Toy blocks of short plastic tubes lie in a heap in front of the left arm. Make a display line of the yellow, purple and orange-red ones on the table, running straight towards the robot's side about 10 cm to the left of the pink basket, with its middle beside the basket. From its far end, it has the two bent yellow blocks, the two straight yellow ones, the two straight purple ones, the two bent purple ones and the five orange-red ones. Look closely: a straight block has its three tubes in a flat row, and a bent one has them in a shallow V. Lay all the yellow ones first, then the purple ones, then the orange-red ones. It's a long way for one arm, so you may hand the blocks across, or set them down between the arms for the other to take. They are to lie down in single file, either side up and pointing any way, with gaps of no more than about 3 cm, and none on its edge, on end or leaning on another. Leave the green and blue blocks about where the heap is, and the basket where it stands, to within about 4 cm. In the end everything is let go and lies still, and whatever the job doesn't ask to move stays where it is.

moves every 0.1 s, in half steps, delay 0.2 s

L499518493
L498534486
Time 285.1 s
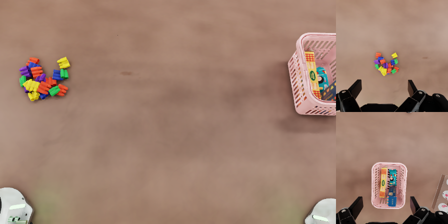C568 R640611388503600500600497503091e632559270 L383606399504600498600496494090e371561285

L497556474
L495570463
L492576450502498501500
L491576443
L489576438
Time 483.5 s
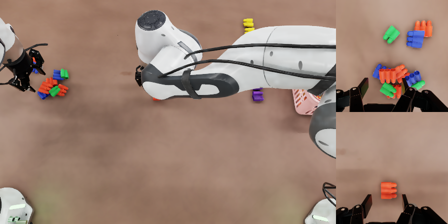C568 R491712358500600500600500501062e580596294 L383708362500600500535500594069e373559280

R507498494
R507498494
R506500496
hold
hold
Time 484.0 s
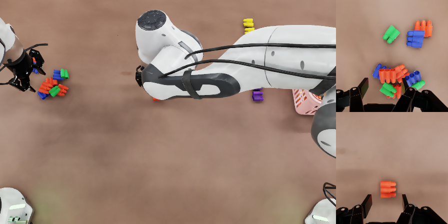C568 R491711358500600500600500501062e580595294 L383708362500600500535500594069e373559280

hold
R498500504
R498500504
R495514506 L504512506501496498489
R492528512504498502500 L507526514503490499489
R492542512 L507538514503490497490
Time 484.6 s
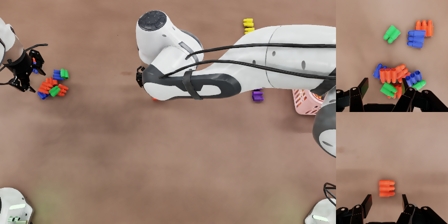C568 R492711357501600500600499501062e580595294 L383708362500600500534500594063e373560280

R490556511 L508552517503492497500
R489562510 L507560514502494496500
R488560512 L508562512501494498500
R487550509 L506556505
R486542507500498500500 L504548502498496499500
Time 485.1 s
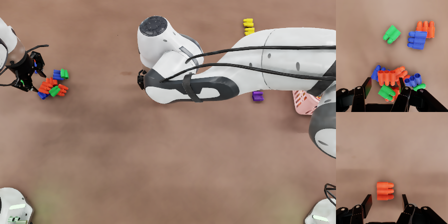C568 R493717357501600500600499502062e579597295 L383713362500600500532500595058e374561283

R486528507 L505536503
R483520508 L506526507
R482514511 L508522510
R482512511 L508520512
R483512512 L508520512
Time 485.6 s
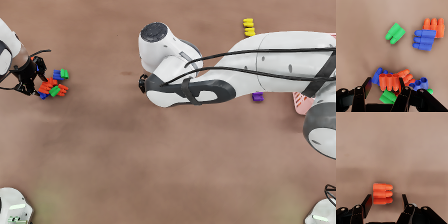C568 R493721356502600499600498502062e578599296 L382716361499600499532501595058e375562286

R483512512 L508520512
R489512510 L507518510
R492508507 L507514510
R498504504500500500460 L506510507501500498460
R502498501500500500460 L504502506501502498460
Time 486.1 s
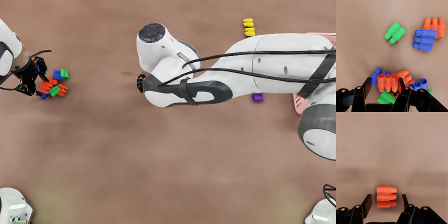C568 R491723358501600500600499502061e577601296 L383718362500600500530501596057e376563288

R503496499500500500460 L501498503501502498460
R503494497500500500460 L500496500500502500460
R504496495500500500464 L499496497500502500460
R504496495500500500464 L499498497500502500460
R504496495500500500464 L497498497
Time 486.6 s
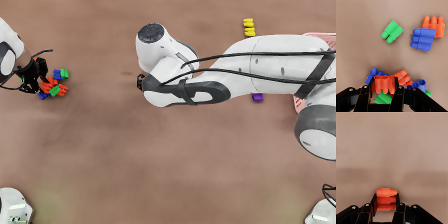C568 R490723358501600500600499502036e577602296 L384719363500600500530500595040e376563289

R504496495 L497498497
R504496495 L497498497
R504496495 L497498497
R506496496 L497498497
R506488496 L497490497
R505478498 L497482497
R503462497 L497468497
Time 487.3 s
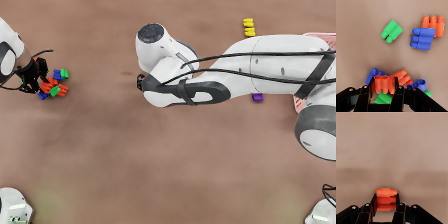C568 R490723358501600501600499502036e577601296 L384719363500600500530500595040e376563289

R503448497 L499454497
R504432495 L498436495
R507418494 L496422494
R506412492 L494412493
R507412490 L493408492
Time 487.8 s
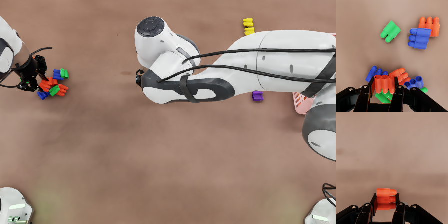C568 R490712359500600502600500502036e579596294 L385713364501600500530499595040e375561284

R506440487 L488430492
R504468486493500501490 L486452491
R502494486493500501490 L486476491
R500508485493500501490 L487490490499498506490
R500510487493500501490 L485494489497498505490
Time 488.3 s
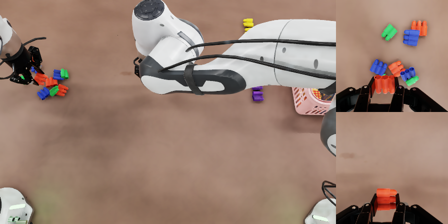C568 R491701360501600503600499502036e581591292 L385703364503600501531498595040e373558277

R496506489493500501490 L487494490497498505490
R493502490492500503490 L489494490
R494500493495500502490 L494492495
R495500497 L500492496
R496500500 L502494496
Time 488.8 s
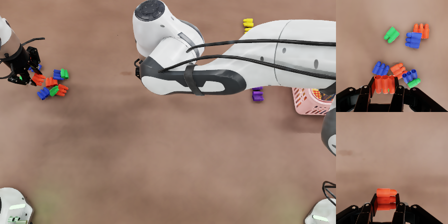C568 R491702358501600501600499502036e581591292 L383703363500600499530500595040e372558276

R495500502 L503496497
R497500503 L503500497
R496500505
R496502505
R497502503
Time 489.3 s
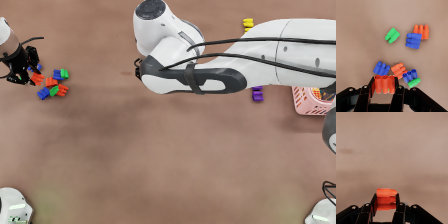C568 R491702358501600500600499502036e582591292 L383702363500600500530500595040e372558275

R497504503
R497504501
R497504501
hold
hold
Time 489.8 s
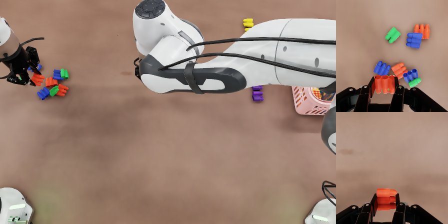C568 R491702358501600500600499502036e581592292 L383702362500600499530500595040e372558275

hold
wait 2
R521500497 L524502500
R543502493 L547504500501498498490
R569504490 L573506499
R589504484 L590508500501496498490
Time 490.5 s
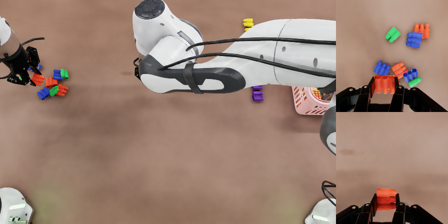C568 R491703358501600500600499502036e582591293 L385702362500600499530500595040e373558275

R601498481 L599510500500494496490
R607494475 L600512502500492496490
R608490471 L599514506498490495490
R609490469 L601516510499490493490
R608492466 L604520513497490492490
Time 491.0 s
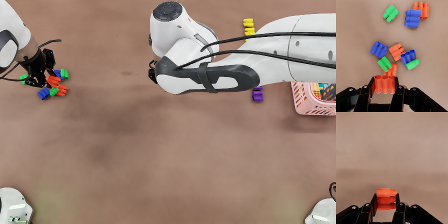C568 R507705358502600499600498502036e588584291 L402702360500600501527499596040e376558275

R607494468 L607524512497488492490
R607494468 L609524513495488491490
R607494470 L611526512496488489490
R608494471 L611526512496488489490
R608494471 L611526512496488489490
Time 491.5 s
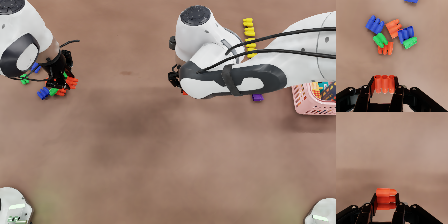C568 R521706355502600499600498503036e596577288 L418702359503600501523499597040e380559277

R607494473503504503490 L611524512495486491490
R607494473505504504490 L614524511495486491490
R607492473505502504490 L614524511495486491490
R607492473505502503490 L615526509496486489490
R607492473 L615526509496486489490
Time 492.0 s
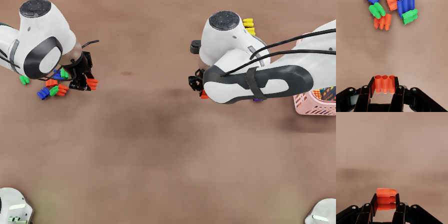C568 R537708353502600498600498502036e603571285 L435703359506600501516498599040e385561280

R607492473505502503490 L615528509494488489490
R606492472505502503490 L616528507493488490490
R607492473505502503490 L616526507493488490490
R607492475505502503490 L616528506493488490490
R605492474505502504490 L616528506493488490490
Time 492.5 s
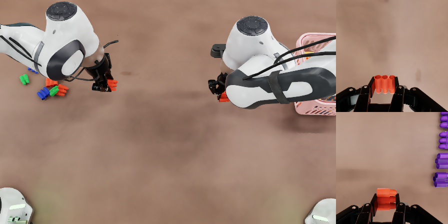C568 R555709350502600498600498502036e610566281 L454705358509600502510497599040e392565284

R605492474505502504490 L617528504493488490490
R605492474505502503490 L617528504493488490490
R605494474507502503490 L617530504493488490490
R603496473507502503490 L617532504493488490490
R599502473507502503490 L616538503493490492490
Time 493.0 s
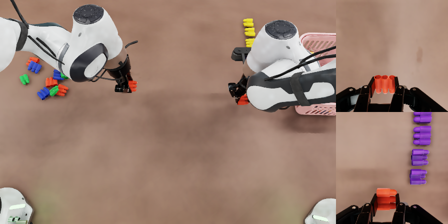C568 R570711348502600497600498502036e614563278 L470706358512599502505497600040e398568287

R591508474505502503490 L611544503493492492490
R568504477505502503490 L586540505494494495490
R548514483508502502490 L568552505494494495490
R532520488508502502490 L552558507494494493490
R524522491508502502490 L541558506494496493490
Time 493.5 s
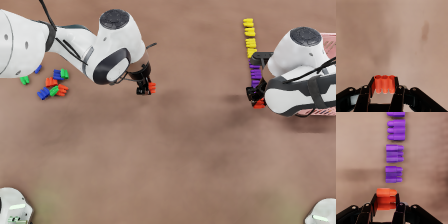C568 R583714346501600498600499502036e618562276 L485709357514599502502498600040e405573291

R521526492506502501490 L535556505494496493490
R520528496 L530552503494496495490
R518528495 L528546502494496495490
R517526497 L526544501494496495490
R517520497 L526536501494496493490
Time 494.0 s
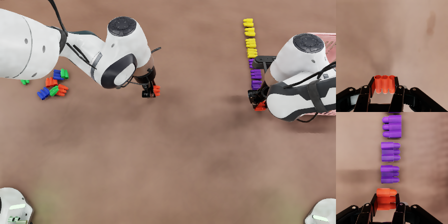C568 R584718345501600499600499501036e617563278 L487715358514599502501498600040e409577294

R516518494 L523536502494496495490
R516516494 L522536501495496496490
R515518492504500500490 L522538501495496496490
R515514492 L522536501495496496490
R517510492 L522532501495496496490
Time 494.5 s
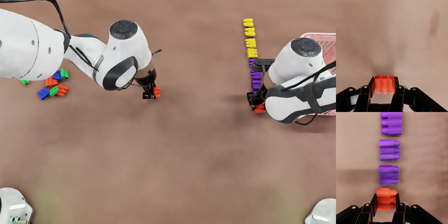C568 R584721345500600499600500501036e616564280 L487718358514599502501498600040e410579295

R516506494 L522528501495496496490
R515504496 L522524501495496496490
R515502496 L522522501495496496490
R515502496 L522522501495496496490
R514502493 L520522500495498496490
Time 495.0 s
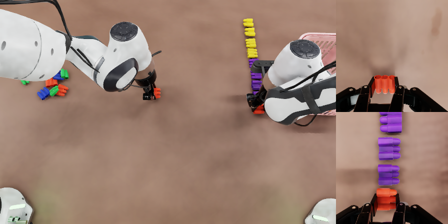C568 R585722345500600499600500501036e616565281 L488720358515599502500498600040e411580296

R511500494 L515518500
R507498494 L508510502
R503494497
R503494497 L497496501
R502494496 L494496499
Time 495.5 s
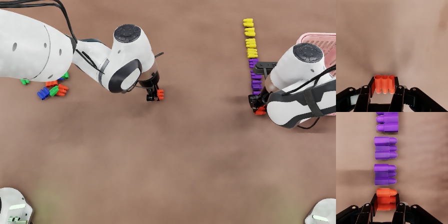C568 R586723344500600500600500501036e616565281 L490723358516599501499500600040e412582297

R502494496 L494496499
R500494496 L494496499
R499494497 L495496497
R498494499 L497496497
R497496501 L498496495
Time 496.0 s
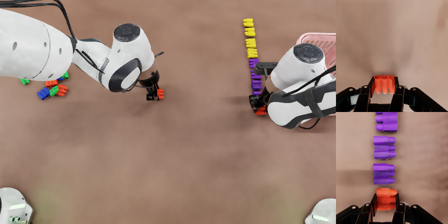C568 R587723344501600500600499501036e616565281 L490723358516599500500500600040e412582297

R497496501 L498496495
L497496497
L495496497
L495496497
L495496497
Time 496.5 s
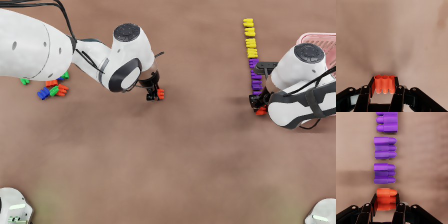C568 R586722344500600501600500501036e616564280 L490722358517599500500500600040e412582297

L495496497
L495496497
L495496497
L495498497
L495498496
L497500497
L496500498
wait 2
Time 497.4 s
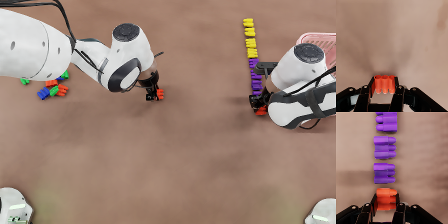C568 R587722344501600501600499501036e616564280 L490722358516599500500500600040e412582297

hold
R499498502500500500515
R499496502500500500515
R499496502500500500515 L502500501500498500515
R499496502500500500508 L502500501499498502515
R499496502 L502500501499500502515
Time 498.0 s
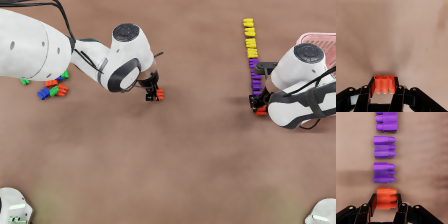C568 R587722344501600500600499501051e616564280 L490722358516599500500500600040e412582297

L501500503500498500510
L503500503
L503500503
L504500502
L504500502
L504500502
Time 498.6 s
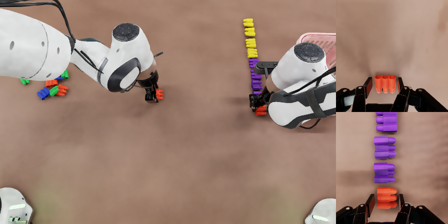C568 R587721344501600501600499501051e617564280 L489722358516599500499500600055e411582297

L504500502
L504500502
R499486502 L499476502
R499472502 L497452503
R495448502 L478432505500504500500
R490430502 L455422506499506502500
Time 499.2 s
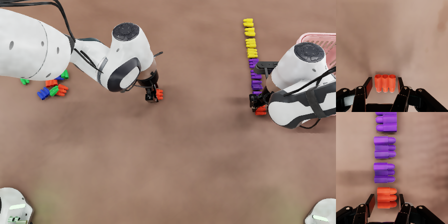C568 R587721344501600500600499501051e617563278 L490720358517599500499500600055e410580296

R472430503499500502511 L427436510499514502510
R454440503501500503511 L406454513501522503510
R437460504501500503510 L394476515500528504509
R425478505 L393492512500532504500
R420494507 L398498510501536503500
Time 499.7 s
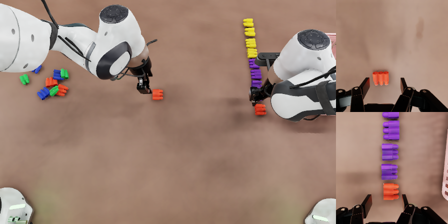C568 R581708345501600501600499501062e619560271 L478709364516599501507498600064e403574294

R420502511 L403500510501538503500
R420508516 L404500508501542503500
R419516518 L405498511501544503500
R418522519 L405496511501546503500
R416526520 L406496512501548503500
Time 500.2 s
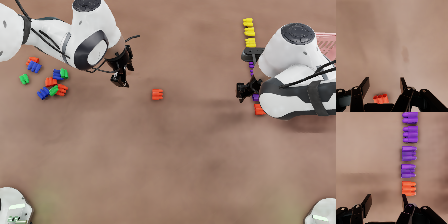C568 R569704346500600502600500501062e617560271 L462709368514599499527497596064e396571294

R416528520 L406496512501550503500
R416528520 L406496512503552503500
R416526520 L406496513503552503500
R414526520 L404496513503554503500
R414526520 L403496514504554506500
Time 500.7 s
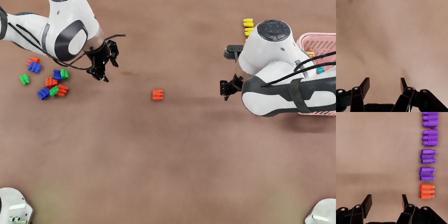C568 R556705348501600502600499501062e612563275 L445709373512599497553496585064e390570295

R414526520 L403496514504556506500
R415526518 L405496515504556506500
R415528518 L407498514504556506500
R413528517 L407498516506556507500
R412528519 L407498516506556507500
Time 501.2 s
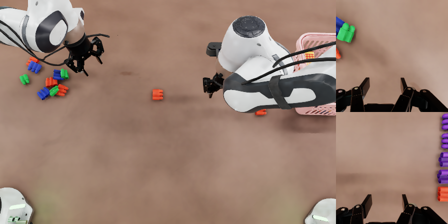C568 R543704350501600502600499501062e607567279 L428708378510599496576495565064e384569296

R412528519 L405498515504556506500
R412530519 L405496515504556506500
R412530519 L402496516504556506500
R410532518 L401496518504556506500
R411532516 L403496519503554508500
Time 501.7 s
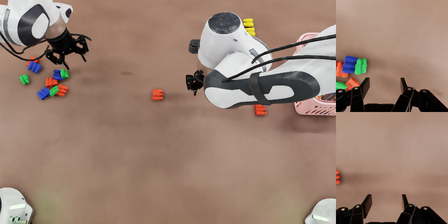C568 R528704352501600502600499501062e600571284 L410709384507600497594494535064e378569298

R411532516 L403496519503554508500
R411532516 L404496522503552508500
R410532518 L405496524504550506500
R408534517 L403496528504548506500
R408536517 L402496530504546506500
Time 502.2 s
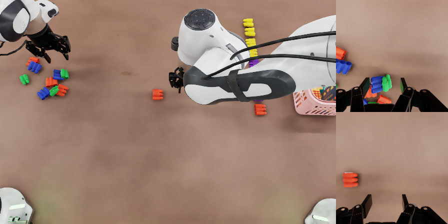C568 R516703354501600502600499501062e594577287 L394709388505600497600496509064e374568298

R408538517 L403496532504544506500
R414540515 L408500532504540506500
R431538512 L430502527501532507500
R439540512 L440506525501528507500
R448540511 L449510525499524506500
